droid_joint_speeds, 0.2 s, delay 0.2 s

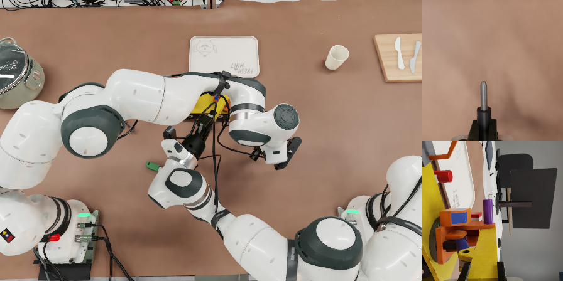R joints -55 -75 120 -89 -18 107 27, 333 12 150, 87 -48 -15, 13 -8 99, 27. L joints -44 57 -40 -79 45 117 32, 239 -155 50, 7 5 -100, -81 59 -3, 12. Camera -86 10 1033, 35 1 -94, -1 -100 -1

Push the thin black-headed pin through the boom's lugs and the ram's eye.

[0.00, 0.00, 0.00, 0.00, 0.00, 0.00, 0.00, 1.00, -0.01, 0.03, 0.00, 0.04, 0.00, -0.03, 0.02, 1.00]
